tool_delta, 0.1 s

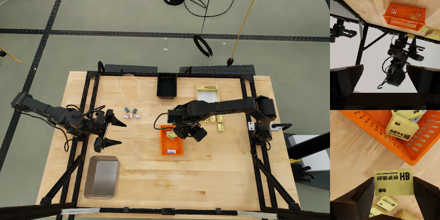R 112 915 314, -3 99 12, -67 -11 73, 40. L -181 808 242, 96 21 -17, 12 25 96, 80. Camera 1009, 0 92 40, 100 0 0

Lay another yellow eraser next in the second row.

R465486509502508524460 L500500500500500500500
